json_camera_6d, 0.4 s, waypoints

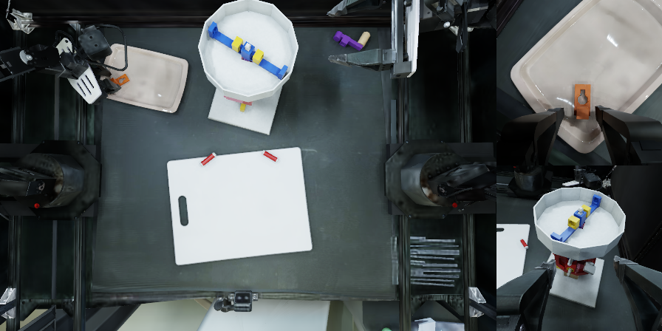R 139 -206 411, -94 1 33, -4 -100 -7, 61. L -358 -224 681, 30 -16 94, 54 84 -3, 37. Camera 701, 1 -3 -100
{"right": {"position": [0.139, -0.206, 0.411], "rotation": [-0.327, 0.083, -0.941, -0.038, -0.996, -0.075], "gripper": 0.061}, "left": {"position": [-0.358, -0.224, 0.681], "rotation": [0.785, -0.518, -0.339, 0.541, 0.840, -0.030], "gripper": 0.037}}

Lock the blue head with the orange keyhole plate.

{"right": {"position": [0.139, -0.206, 0.411], "rotation": [-0.327, 0.084, -0.941, -0.039, -0.996, -0.076], "gripper": 0.062}, "left": {"position": [-0.358, -0.222, 0.681], "rotation": [0.791, -0.513, -0.333, 0.536, 0.844, -0.027], "gripper": 0.000}}
